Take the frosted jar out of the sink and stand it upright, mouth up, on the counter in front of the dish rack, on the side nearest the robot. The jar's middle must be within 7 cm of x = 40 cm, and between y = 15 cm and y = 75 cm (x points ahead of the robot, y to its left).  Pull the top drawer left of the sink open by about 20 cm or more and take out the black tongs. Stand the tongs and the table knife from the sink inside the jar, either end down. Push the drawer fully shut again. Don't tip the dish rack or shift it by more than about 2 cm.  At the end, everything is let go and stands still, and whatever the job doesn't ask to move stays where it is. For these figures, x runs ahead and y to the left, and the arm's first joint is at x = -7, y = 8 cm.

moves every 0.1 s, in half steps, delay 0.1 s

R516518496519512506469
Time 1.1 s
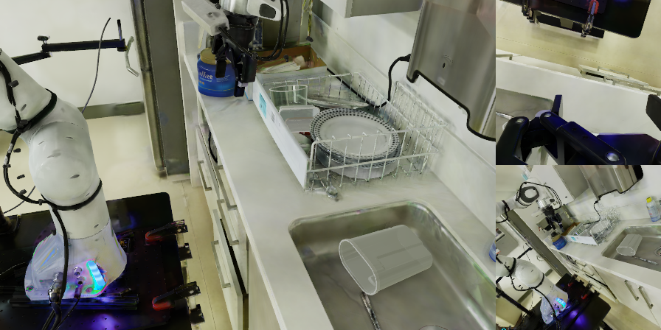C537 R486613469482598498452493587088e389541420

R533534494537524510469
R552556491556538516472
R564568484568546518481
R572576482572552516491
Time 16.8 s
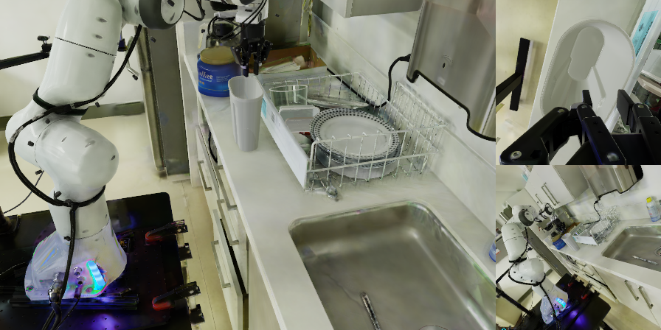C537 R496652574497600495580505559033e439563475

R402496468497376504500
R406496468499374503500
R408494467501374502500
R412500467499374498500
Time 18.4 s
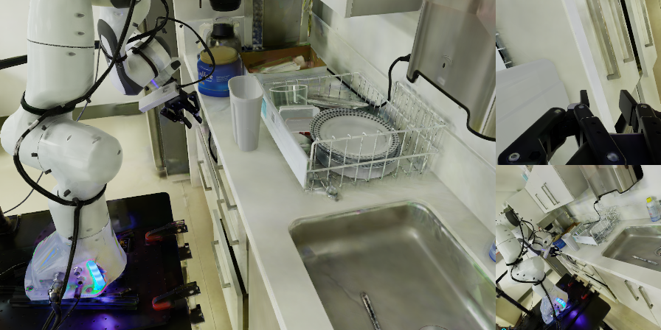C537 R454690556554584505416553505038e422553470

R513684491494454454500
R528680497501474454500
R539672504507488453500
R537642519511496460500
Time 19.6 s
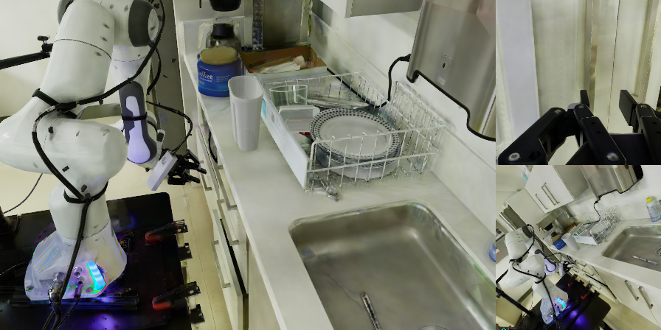C537 R458733549578559520443581484038e419583498

R507508512
R503508505
R501506502
hold
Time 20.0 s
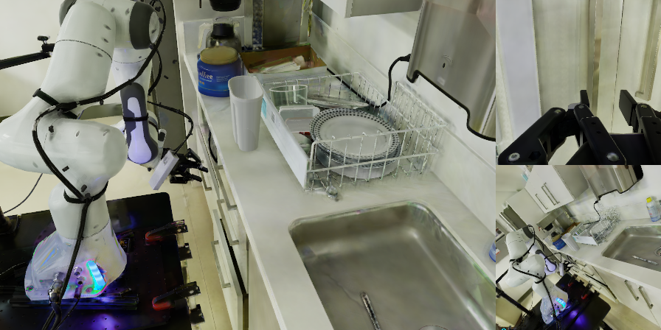C537 R459734551579558521444582485038e419585499

hold
R499496498
R499496498
R499496498
R499496498
R499496498
R499496498
R499496498
R521510505
R543526509
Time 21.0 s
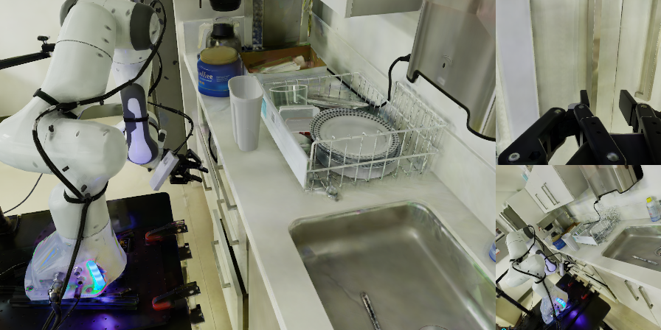C537 R459734551579557521445582485038e419586499

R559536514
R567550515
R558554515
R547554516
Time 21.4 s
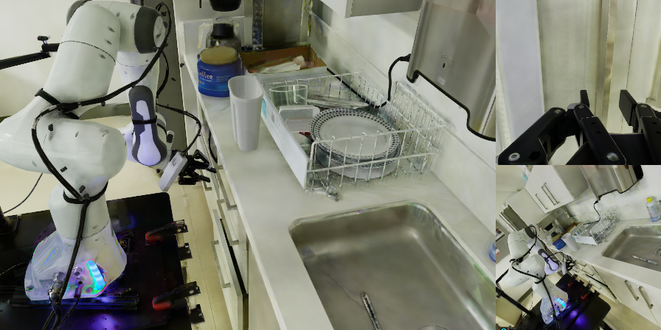C537 R467736552580556521446583485038e422588499

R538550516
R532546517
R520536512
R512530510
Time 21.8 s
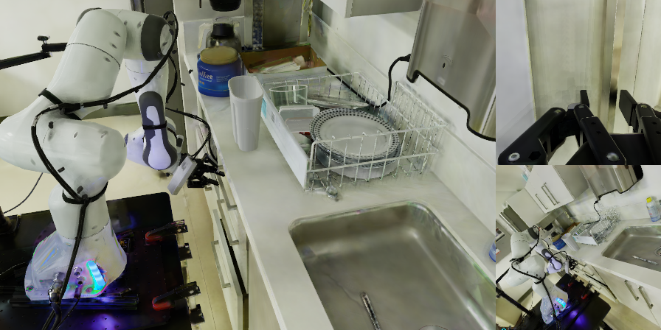C537 R473740554580556521446583486038e425593501

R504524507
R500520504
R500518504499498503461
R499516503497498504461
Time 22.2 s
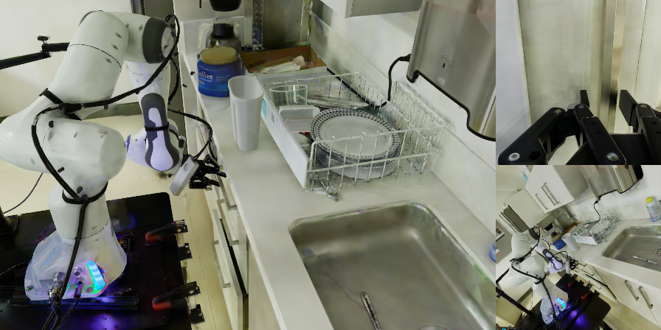C537 R474742555580556521446583486037e426594501

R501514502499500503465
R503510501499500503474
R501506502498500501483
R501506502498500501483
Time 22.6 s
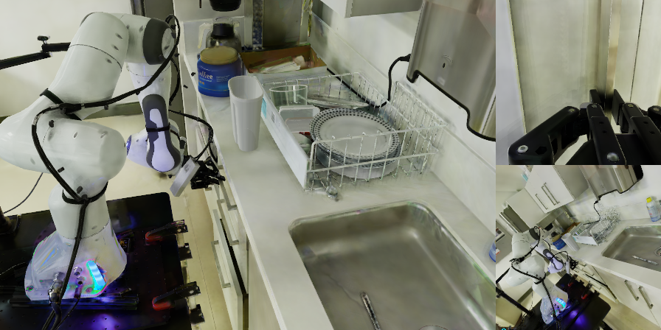C537 R474743555580557521445582485017e426595501

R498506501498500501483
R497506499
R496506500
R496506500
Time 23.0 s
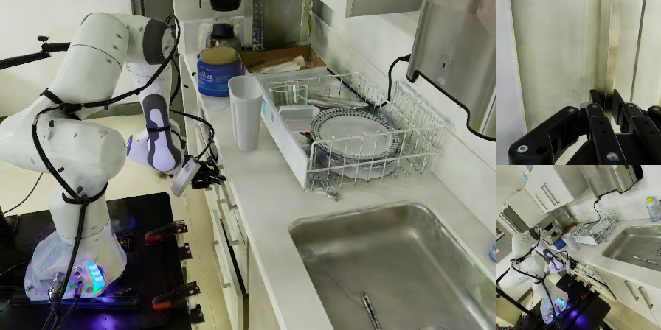C537 R475743555580557521445582485017e426595501

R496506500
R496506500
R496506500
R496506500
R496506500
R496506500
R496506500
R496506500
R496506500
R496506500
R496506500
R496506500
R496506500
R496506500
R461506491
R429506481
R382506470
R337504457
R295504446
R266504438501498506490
